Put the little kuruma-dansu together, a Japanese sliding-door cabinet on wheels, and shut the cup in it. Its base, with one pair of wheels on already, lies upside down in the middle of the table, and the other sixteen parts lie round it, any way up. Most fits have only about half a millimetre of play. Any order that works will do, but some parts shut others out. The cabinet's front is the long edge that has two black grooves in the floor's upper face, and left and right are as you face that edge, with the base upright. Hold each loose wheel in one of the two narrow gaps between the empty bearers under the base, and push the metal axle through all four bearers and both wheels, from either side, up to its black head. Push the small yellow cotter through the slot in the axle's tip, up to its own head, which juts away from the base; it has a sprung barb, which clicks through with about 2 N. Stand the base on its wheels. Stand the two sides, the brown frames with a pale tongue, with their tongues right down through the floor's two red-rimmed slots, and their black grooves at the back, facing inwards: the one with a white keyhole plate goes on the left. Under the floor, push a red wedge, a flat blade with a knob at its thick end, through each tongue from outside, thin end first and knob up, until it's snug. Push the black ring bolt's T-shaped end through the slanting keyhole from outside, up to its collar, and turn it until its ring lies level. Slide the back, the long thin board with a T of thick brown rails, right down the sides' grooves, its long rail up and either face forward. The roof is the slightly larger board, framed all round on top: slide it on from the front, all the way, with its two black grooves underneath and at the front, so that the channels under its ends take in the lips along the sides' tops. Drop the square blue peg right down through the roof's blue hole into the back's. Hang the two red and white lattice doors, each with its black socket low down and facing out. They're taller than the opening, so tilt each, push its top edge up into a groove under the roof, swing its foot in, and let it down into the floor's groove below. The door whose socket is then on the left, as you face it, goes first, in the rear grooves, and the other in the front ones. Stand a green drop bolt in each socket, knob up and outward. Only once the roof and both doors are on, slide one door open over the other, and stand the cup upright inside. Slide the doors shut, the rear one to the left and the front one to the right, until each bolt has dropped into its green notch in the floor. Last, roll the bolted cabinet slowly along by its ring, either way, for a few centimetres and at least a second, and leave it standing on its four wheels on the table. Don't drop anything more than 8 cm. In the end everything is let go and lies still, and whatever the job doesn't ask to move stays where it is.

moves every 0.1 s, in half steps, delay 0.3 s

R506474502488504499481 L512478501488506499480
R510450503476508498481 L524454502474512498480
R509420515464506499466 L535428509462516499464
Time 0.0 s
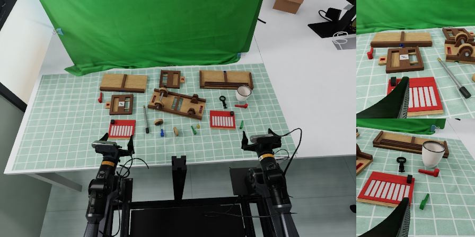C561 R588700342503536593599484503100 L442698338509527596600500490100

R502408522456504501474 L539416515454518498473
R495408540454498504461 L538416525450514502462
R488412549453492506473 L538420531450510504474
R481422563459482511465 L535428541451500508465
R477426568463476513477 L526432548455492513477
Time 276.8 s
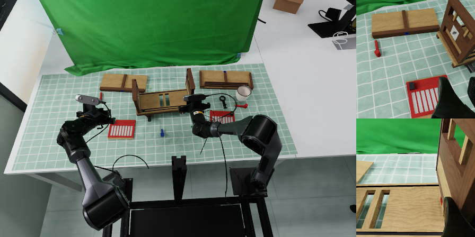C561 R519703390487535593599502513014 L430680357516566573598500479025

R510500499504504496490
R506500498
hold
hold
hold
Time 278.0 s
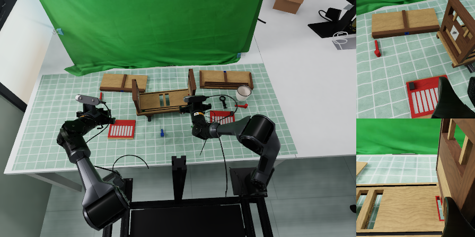C561 R521704390491534594599499510014 L430680357516566573598500479025

R496510500
R496512500
R496514500
R496516500
R496518498
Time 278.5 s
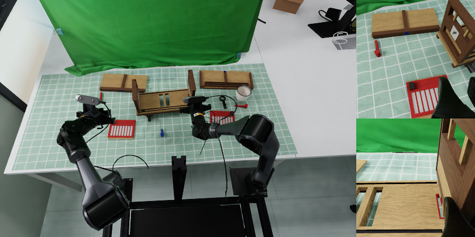C561 R521705390490534594599499511014 L430680357516566573598500479025

R496524498
R498528498
R498534498
R498538498
R500500500500500500490
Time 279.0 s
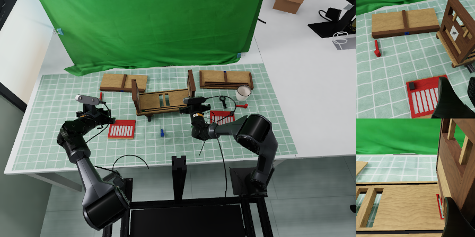C561 R521705390490532594599499511014 L430680357516566573598500479025

R500500500
hold
hold
hold
R500502500
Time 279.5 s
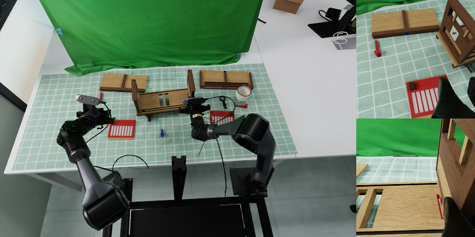C561 R520705390490530595599499511014 L430680357516566573598500479025

R500500500
hold
R500498500
R500494500
R500492500
R500490502
R498490502
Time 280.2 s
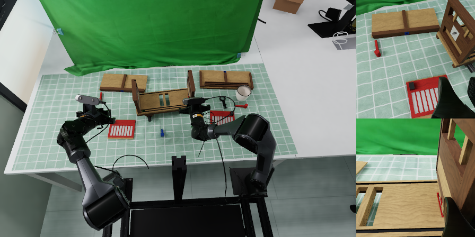C561 R520706390490531595599498511014 L430680357516566573598500479025

R498482502
R498476502
R498478502
R498480504
R496484504
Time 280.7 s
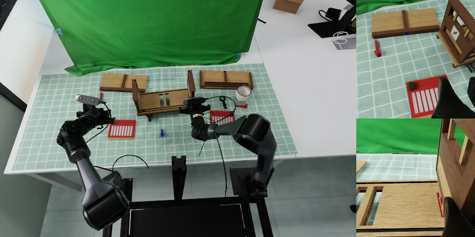C561 R521706390490532594599498511014 L430680357516566573598500479025

R496486504
R496486504
R496486504504500504490
R496486504
R496490504
R498494502
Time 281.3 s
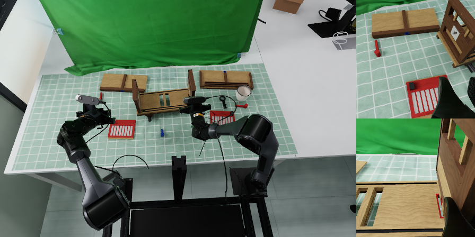C561 R521704390490532594599498511014 L430680357516566573598500479025

hold
hold
hold
R502500502498498500490
R504502504496496500490
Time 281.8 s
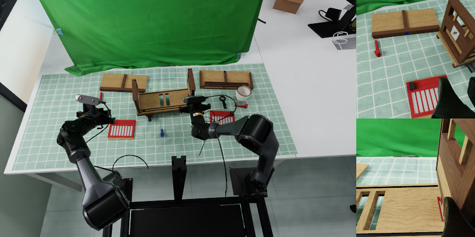C561 R520703390490531594599499511014 L430680357516566573598500479025

R504502502496496500490
R502506500
R502508498
R502510496
R502510496
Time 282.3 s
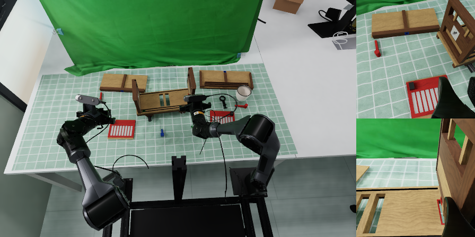C561 R521702391489531594599500512014 L430680357516566573598500479025

R502508496
R502506498
hold
hold
hold
